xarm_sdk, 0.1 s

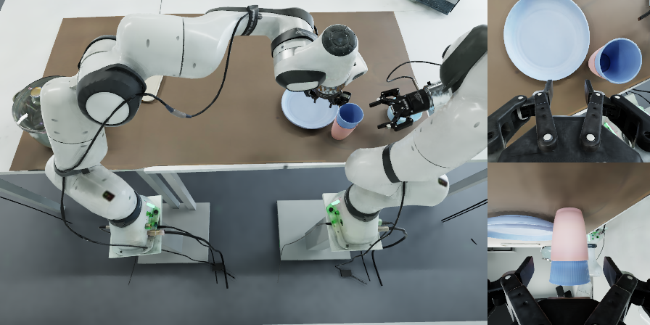R 277 -466 102, -10 89 -43, -99 -11 1, 88. L 272 -263 201, 25 -19 -95, -43 -90 7, 47. Camera -251 -1 930, 40 0 -92, -2 -100 0
right.set_servo_cartesian([276.5, -466.1, 101.8, 178.2, 64.2, -85.5])
right.set_gripper_position(846)
left.set_servo_cartesian([271.7, -262.9, 201.3, 175.7, -17.9, -24.0])
left.set_gripper_position(449)

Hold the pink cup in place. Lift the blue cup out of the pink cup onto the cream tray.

right.set_servo_cartesian([275.3, -460.8, 91.0, 179.6, 65.0, -86.2])
left.set_servo_cartesian([272.3, -283.1, 199.0, 176.6, -19.1, -23.7])
left.set_gripper_position(444)
